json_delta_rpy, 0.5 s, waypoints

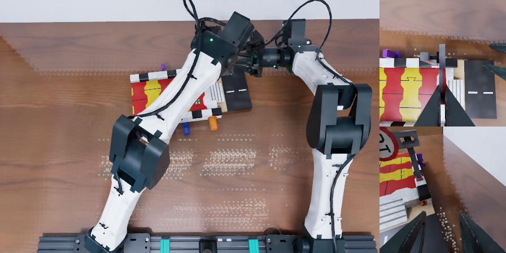R 551 -90 85, 23 91 -34, 97 -24 0, 41. L 483 -3 150, 51 11 -85, 15 -99 -4, 6. Camera 54 30 794, 35 2 -93, 0 -100 -2

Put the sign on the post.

{"right": {"position": {"x": 0.2, "y": -0.1, "z": -0.2}, "rotation": {"roll": -0.1, "pitch": 0.5, "yaw": 0.1}, "grip": 0.43}, "left": {"position": {"x": -0.6, "y": 2.8, "z": -9.6}, "rotation": {"roll": 0.7, "pitch": 0.9, "yaw": 0.5}, "grip": 0.00}}
